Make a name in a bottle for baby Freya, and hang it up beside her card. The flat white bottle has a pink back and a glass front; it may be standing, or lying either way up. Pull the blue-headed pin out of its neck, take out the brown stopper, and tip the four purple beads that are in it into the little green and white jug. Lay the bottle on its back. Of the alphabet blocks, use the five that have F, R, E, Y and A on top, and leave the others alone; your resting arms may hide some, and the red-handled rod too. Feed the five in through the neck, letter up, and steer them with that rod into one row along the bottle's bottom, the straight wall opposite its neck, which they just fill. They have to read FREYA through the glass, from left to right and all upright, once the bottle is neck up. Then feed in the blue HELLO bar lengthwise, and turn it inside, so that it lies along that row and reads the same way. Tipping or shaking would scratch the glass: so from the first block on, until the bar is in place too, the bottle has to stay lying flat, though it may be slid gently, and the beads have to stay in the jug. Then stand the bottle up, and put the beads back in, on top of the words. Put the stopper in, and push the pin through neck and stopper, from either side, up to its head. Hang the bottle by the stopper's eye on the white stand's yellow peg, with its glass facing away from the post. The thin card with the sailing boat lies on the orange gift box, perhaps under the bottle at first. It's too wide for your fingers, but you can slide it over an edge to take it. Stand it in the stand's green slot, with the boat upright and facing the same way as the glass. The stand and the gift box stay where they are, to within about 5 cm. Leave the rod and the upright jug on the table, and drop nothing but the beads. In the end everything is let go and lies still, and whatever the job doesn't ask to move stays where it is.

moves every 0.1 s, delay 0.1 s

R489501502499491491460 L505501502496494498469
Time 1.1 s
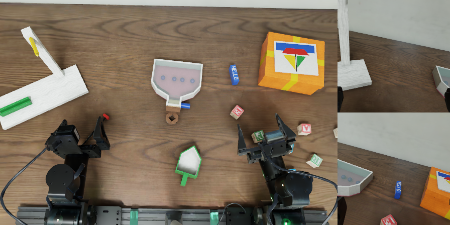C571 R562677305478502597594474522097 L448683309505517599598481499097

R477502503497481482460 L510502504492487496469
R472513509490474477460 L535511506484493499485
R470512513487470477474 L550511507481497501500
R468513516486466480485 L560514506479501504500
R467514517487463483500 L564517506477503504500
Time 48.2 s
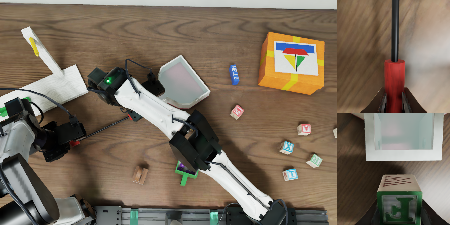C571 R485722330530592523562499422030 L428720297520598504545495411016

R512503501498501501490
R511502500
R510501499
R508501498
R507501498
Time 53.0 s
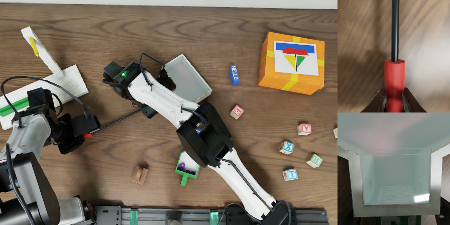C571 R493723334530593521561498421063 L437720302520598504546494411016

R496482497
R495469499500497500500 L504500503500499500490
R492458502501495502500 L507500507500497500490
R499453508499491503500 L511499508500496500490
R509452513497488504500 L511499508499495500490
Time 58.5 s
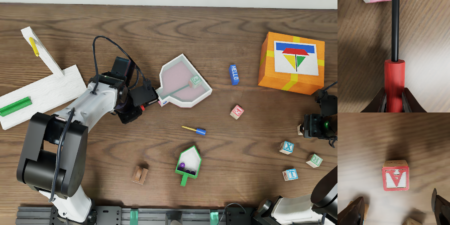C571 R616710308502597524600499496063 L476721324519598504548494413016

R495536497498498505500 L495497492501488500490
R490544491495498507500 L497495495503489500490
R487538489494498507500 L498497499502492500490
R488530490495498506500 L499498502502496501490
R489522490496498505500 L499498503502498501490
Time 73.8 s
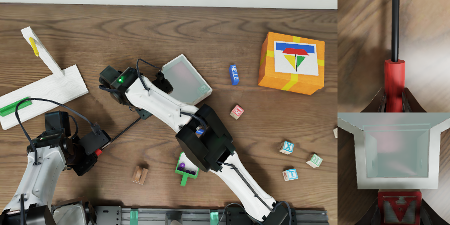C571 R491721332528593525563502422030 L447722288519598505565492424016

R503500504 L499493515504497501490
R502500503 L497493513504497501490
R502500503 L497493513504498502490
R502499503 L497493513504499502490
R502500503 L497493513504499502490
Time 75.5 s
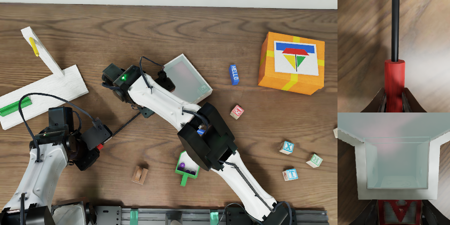C571 R493721334528593525563502422063 L447720292517598509567495426016

R499500498
R497500497
R497500497
R494492494500500500500
R492484490
R487473490500500502500 L505500504500498500490
R479463490501499504500 L510500509501495500490
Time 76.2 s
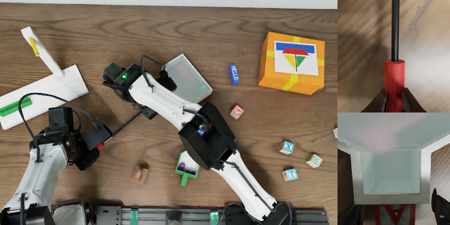C571 R493719332530593523562499422063 L447720292517598509567495426016

R484462487500496505500 L517501512500495500490
R493466484498495506500 L520503512499496500490
R524471479496495505500 L520501513498497500490
R549472477496494505500 L519498513499497500490
R565474473496493505500 L519497515500497500490
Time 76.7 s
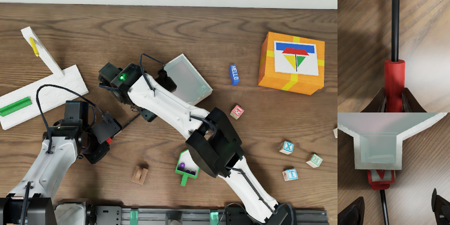C571 R497708325526594524566501425063 L455720298517598510567496426016

R574477474496493504500 L519499514
R575484471495491503500 L519501513499497500490
R572490468494490503500 L519501513
R570493468494488503500 L519501515499498501490
R569494469494487504500 L519500516
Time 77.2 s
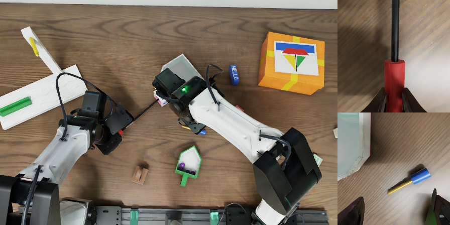C571 R531701313522595522570501429063 L464720304517598510567496426016

R568496470494486504500 L517501517
R566497470494485504500 L516501518
R565500471495483505500 L515501518
R564501472496481505500 L515501517
R563503474497481505500 L515501516499499501490
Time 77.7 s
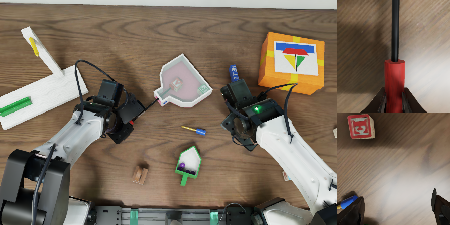C571 R563699300516597520575501434063 L471720312517598510567496426016

R562504475498480505500 L515501515498499501490
R564506477498481504500 L515501516
R565506478499481503500 L515501517499500501490
R570508480499485502500 L514502515
R574509481499489502500 L513502513
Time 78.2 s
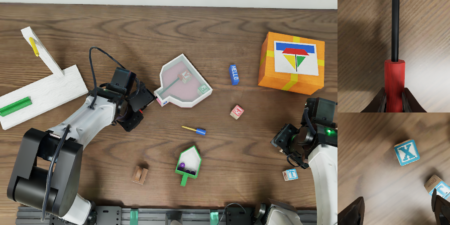C571 R597700289515597519578500437063 L478719321518598511567496426016

R564516482498493503500 L508502506
R554520486498495503500 L503502500
R528518495501494502500 L501502497
R508518500502494503500 L501502497
R496512504502494503500 L500502497
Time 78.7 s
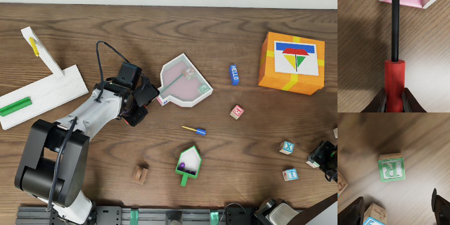C571 R617708281516598515577497437063 L480720323517598510567496426016

R491511501501496505500 L500502498
R493506503502497505500
R494505504502498505500
R494504504502499505500
R495504504502499504500
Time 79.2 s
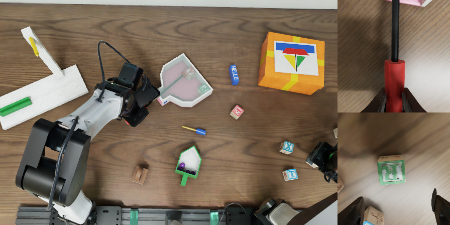C571 R616710280514598514579498439063 L480720323516598509567496426016

R496503503502499503500
R497502502
R498502501
hold
hold
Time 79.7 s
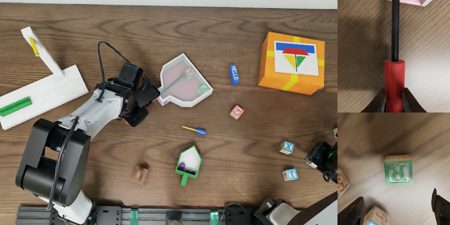C571 R615710281511598516580501439063 L480720323516598509567496426016

hold
hold
R502503501501499500500 L498498492501504498490
R503505503 L496497484502507496490
R503513504501498500500 L495498487501511496490
R502520504502498500500 L497496495501514496490
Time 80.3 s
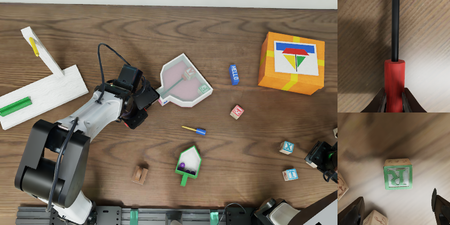C571 R617712283512598518580501440063 L480721320517598507564495423016

R500525501501498501500 L497495503501514496490
R498527498500498503500 L497495505501515496490
R498520498499499503500 L498496508502513496490
R498514499 L498498509501511497490
R499506500 L498499505500507499490
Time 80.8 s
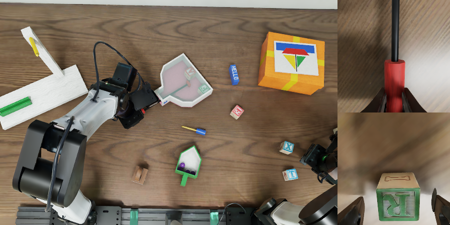C571 R617722283510598519581503441063 L478720322518598506551495414016

R499502500 L499499504501504500490
L499499502
L499499502
hold
L498499501
R500500501500499500460 L503499504500499500490
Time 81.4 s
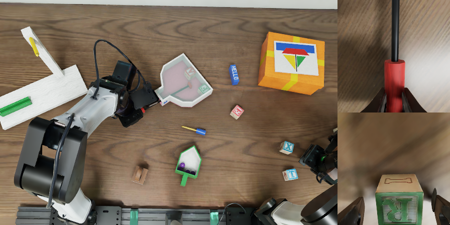C571 R617722282510598519581503441063 L478720322518598505549496413016

R500500501500499500460 L509499506500497500490
R500500500500500500460 L513500509500496500490
R500500500500500500470 L516500509500495499490
R500500500500500500471 L512500506500492499490
R500500500500500500471 L507500503501489499490
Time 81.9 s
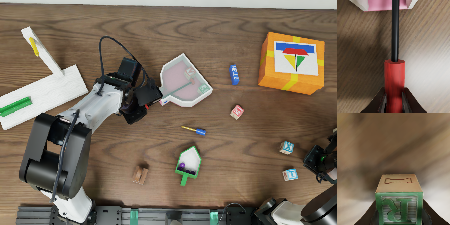C571 R617722282509598519581503442030 L482720325518598506551496414016

L505500502501487499490
L505500503501486499490
L504500500500486500490
L503500499500485500490
L503500498500485500490
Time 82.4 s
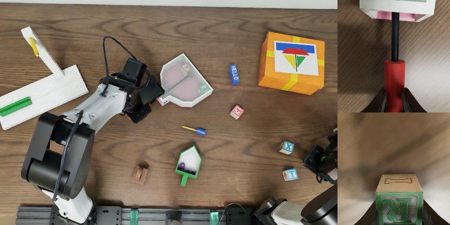C571 R617722282509598519581503442030 L483720326517598509563496423016

L503500498500485500490
L504500498500488500490
L505500498500490500490
L503500498501493500490
L502500499501495500490
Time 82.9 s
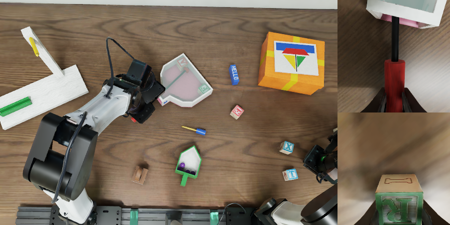C571 R617722282509598519581503442030 L485720325516598509572495431016

L501500499501497500490
hold
hold
hold
L499499495500503499490
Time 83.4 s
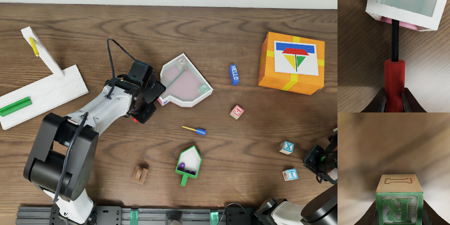C571 R617722282509598519581503442030 L486720326516598510574495432016

L496499491498507498490
L496498492499508498490
L496497494500509498490
L492496493501506497490
L488494493502504497490
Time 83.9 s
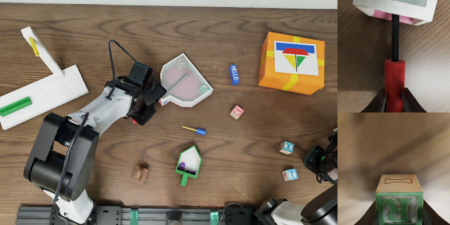C571 R617722282509598519581503442030 L485721324515598508569495428016

L486493492502503497490
L485493492502503497490
L483494487502504497490
L482495482501504498490
L482495479501504498490
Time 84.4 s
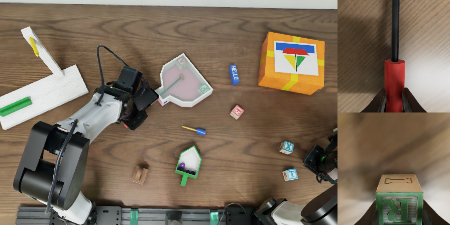C571 R617722282509598519581503442030 L477721319515598509568496427016

L482495478501504498490
L484496477501504498490
L486497477501503498490
L492497485501503497490
L496498493501502497490
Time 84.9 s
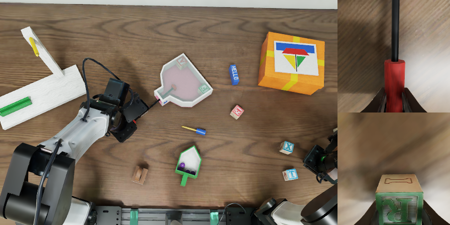C571 R617723282509598519581503442030 L471721310514599509567497426016

L499498498500502497490
L500498498500502497490
L500497498500501497490
L501498498500501497490
L501498498
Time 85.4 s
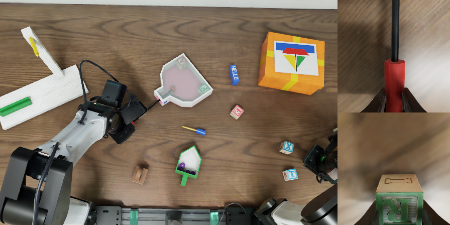C571 R617723282509598519581503442030 L470720310515598509566497425016

L501498498
hold
hold
hold
hold
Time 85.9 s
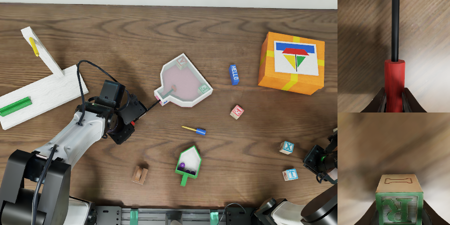C571 R617723282509598519581503442030 L471720310517598510566496425016

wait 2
R502486500499502498490 L491501491499502500490
R505472500498504497490 L483501482498503501490
R502455502500509495490 L478501479498504501490
R506440509503513491490 L478500482499504500490
R488438517505515490490 L478500483500504499490
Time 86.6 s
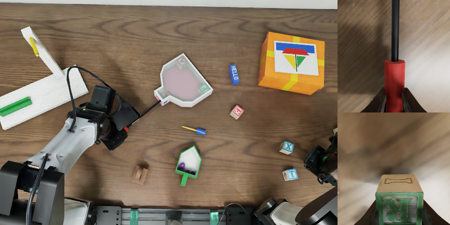C571 R614714281508598516578504437030 L464720304516598507565495425016

R470442522506515491490 L478500482500505499490
R454449526507516492490 L479500481501508500490
R450452528509517492490 L479500481502511500490
R445460530508517493490 L475500492501513500490
R442467530507518494490 L472500504501515499490
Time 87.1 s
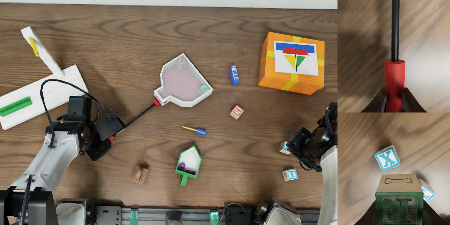C571 R591697291514597519575502434030 L453720297517598508562495422016

R438472530508517495490 L470500509501516499490
R436474531509517495490 L470498512501518499490
R434478531509516496490 L470497514502519499490
R432480532509515496490 L470498514502519499490
R431485531509514496490 L470499515502516499490
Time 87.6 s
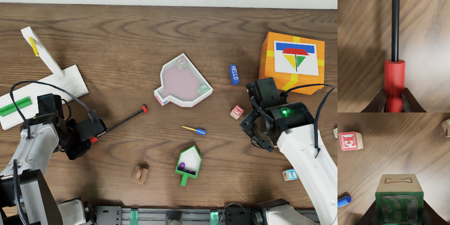C571 R559691302517596521573502432030 L439720299519598504550494414016

R430488530509514497490 L470499515502514499490
R430493530509513497490 L476499507503508500490
R430496530509512497490 L481499498503504500490
R429502529508511497490 L490500497502503499490
R429505527508510497490 L497500499
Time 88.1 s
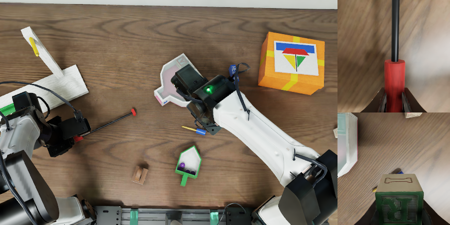C571 R527692313522595522568501427030 L429720300519598505544496410016

R429510526507509498490
R430513526507508498490 L502500501
R437515524507507498490 L502500501
R444517521506507498490 L502500501
R453517518506506499490
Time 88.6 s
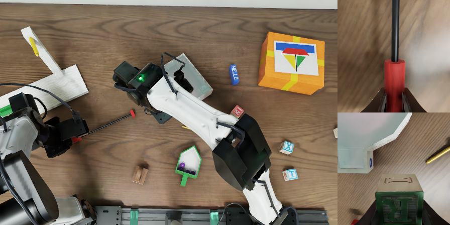C571 R498702322526594521564500423030 L429720300519598505542497409016

R457518518507504500490
R466517517506502500490
R472516517506501499490
R490517517505501498490
R503519517504501497490
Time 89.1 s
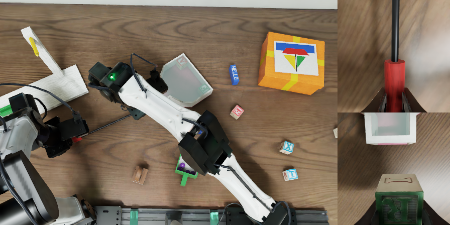C571 R485712328525594522562502421030 L429720300520598505542496409016

R510513515504501497490
R514512512503501496490
R516510510502501495490
R513505509503501496490
R508500508504500497490
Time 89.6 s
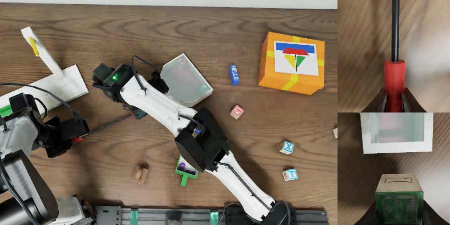C571 R487718330526594521560502420030 L429720300520598505542496409016

R506497506503500497490
R505494506504499497490
R504493507504500498490
R504494507504500498490
R505493507504500498490
R504494506504500498490
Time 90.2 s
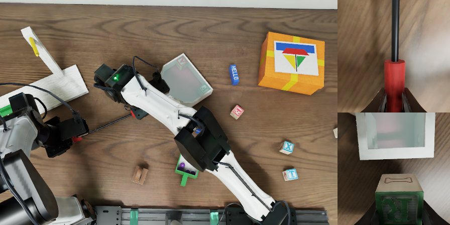C571 R488719331527594522560501420030 L429720300520598505542496409016

R503494505503500498490
R502495503
R499496502
R498496501
R498496501
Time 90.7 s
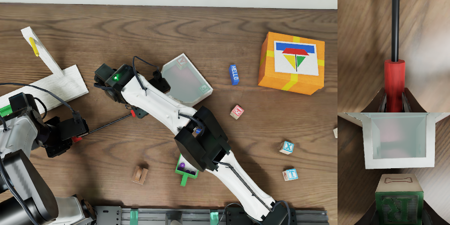C571 R489718332529593524560502420030 L429720300520598505542496409016

R498497501
R498497500
R499498500
R499498500
R499498500
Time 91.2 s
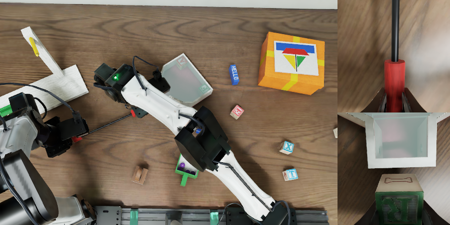C571 R488718332528593525560503420030 L429720300520598505542496409016

hold
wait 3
R501501501500499502490
R502502502
R508507500
R511509499498499500490
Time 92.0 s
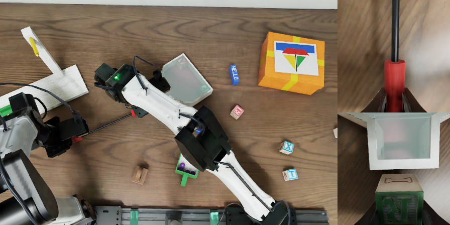C571 R489719333528593525561503421030 L429720300520598505542496409016

R509505498
R504501498
R500498498
R499498498
R499497498
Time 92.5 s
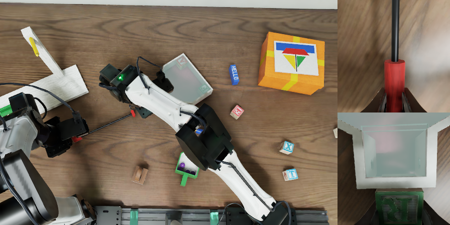C571 R491721333529593524561501421030 L429720300520598505542496409016

R499497498
R500498498
R500499499
R501500500 L508500507500497501490
R502501502 L515500515501495501490
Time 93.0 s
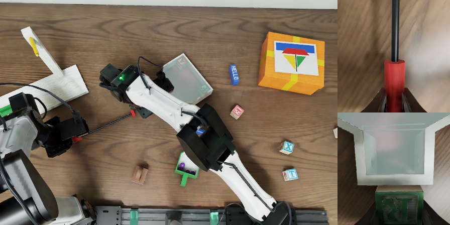C571 R491720332528593524561502421030 L429720300520598505542496409016

R506501504 L521500517500496501490
R509501506 L521500515500498500490
R509500505 L516500512
R509499506 L512500510500499501490
R507500505 L506500508
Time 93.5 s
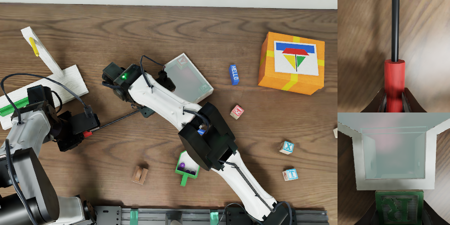C571 R492721333526594523562502421030 L438720304521598504542494409016

R506500505 L503500505
R505500504 L499500504
R505500504 L499500504
R505499504 L499500504
R505499504 L499500504
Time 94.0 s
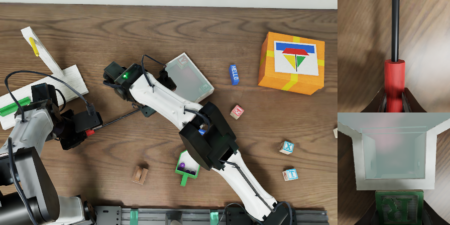C571 R493721333526594523562502421030 L439720305521598504543494410016

R505500504 L499500502
R504499504
R503499503
R502499502
hold
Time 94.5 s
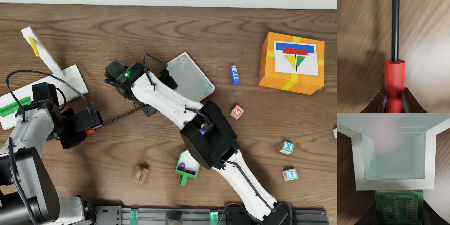C571 R494721334527594523561502421030 L438720306520598504543495410016

hold
hold
hold
hold
hold
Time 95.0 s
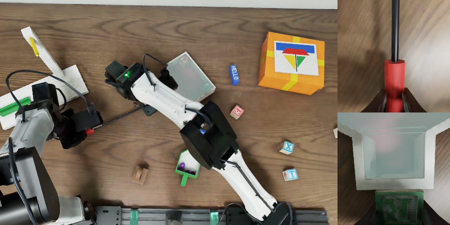C571 R494721334528593524561502421030 L438720306520598504543495410016

R493501496
R487502492500498499490
R491501496
R497500502501499501490
R502502503
R505503502
R506502503
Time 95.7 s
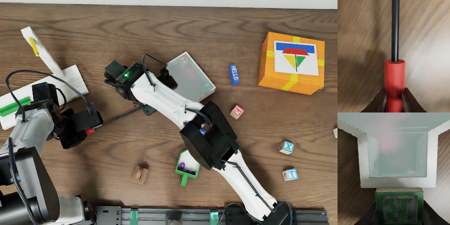C571 R494720335527593525562503422030 L438720306520598504543495410016

R507501504499500500490
R504501502
hold
hold
hold
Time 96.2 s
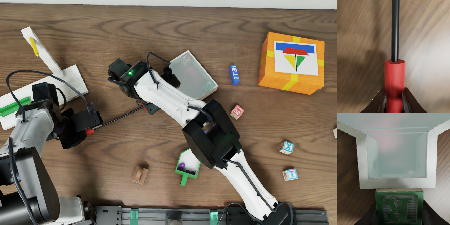C571 R496721336528593525562502422030 L438720306520598504543495410016

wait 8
R499501499500500500535
R499501499500500500535
R499501499500500500528
hold
hold
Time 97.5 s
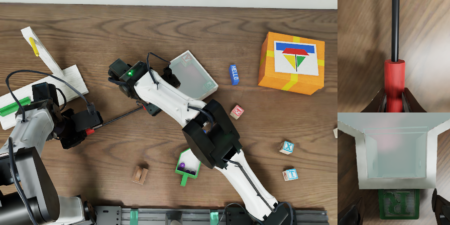C571 R496721336528593525562503422064 L438720306520598504543495410016

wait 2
R496492496500501500500
R492484492
R487472491500501502500 L502501502499499501490
R481463493501501504500 L504501504498497503490
R490461492500501505495 L508501507499496503490
R502464491499501505495 L509501509499496503490
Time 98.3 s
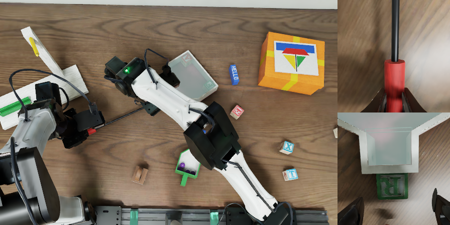C571 R495712333529593524562501421062 L440720307518598504543496410016

R528467490498503505500 L510501510499495502490
R549469487497504505500 L510501511499495501490
R568474489497505504500 L513502514499496501490
R576479490497505503500 L516504516498497501490
R577485487495504502500 L518503516497497501490
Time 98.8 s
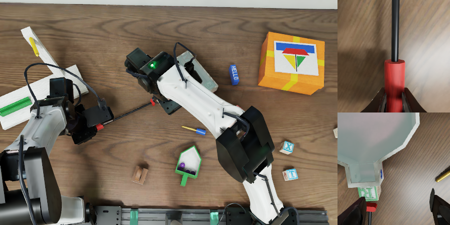C571 R516698329525594522556504417060 L447720310517598504544496410016

R576490486495503502500 L517500515497497501490
R575493486495503503500 L516499519499496501490
R574495486495502503500 L516501521500496501490
R574497487495502503500 L516503519499496501490
R573500488495501504500 L516503519499496501490
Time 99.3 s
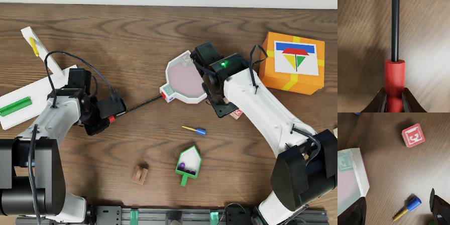C571 R550693323524596516546504411060 L456719317517598505544497410016

R573503488495501504500 L518503518499497501490
R573504488496501504500 L520503518500497501490
R573506488496501504500 L522503516499497500490
R573508488496500504500 L523503514499497500490
R574511492496500504500 L523503513499497500490
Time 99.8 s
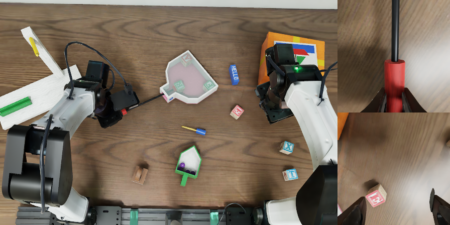C571 R585693318523597512534504406060 L465719322518598505544497410016

R575514496497501504500 L524503512499497500490
R576518495496501504500 L524503512499497500490
R576523493495502505500 L524503512499497500490
R577524494496503504500 L525503512499497500490
R579524496498504503500 L525503512
